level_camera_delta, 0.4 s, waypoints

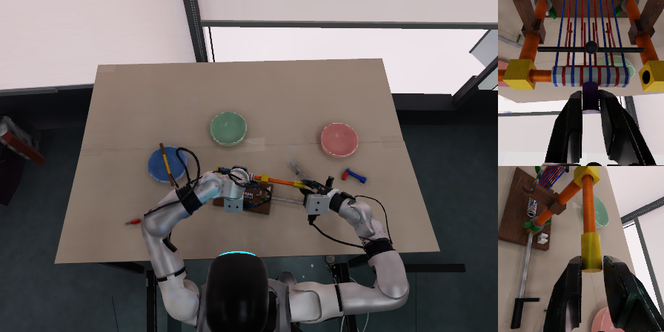R 156 880 311, -69 44 57, 14 -69 71, 17. L -19 856 339, 9 85 53, -98 -1 18, 14. Camera 1077, 0 92 39, 100 0 0

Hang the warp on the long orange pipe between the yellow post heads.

R487500504500500501485 L500500500500500500486
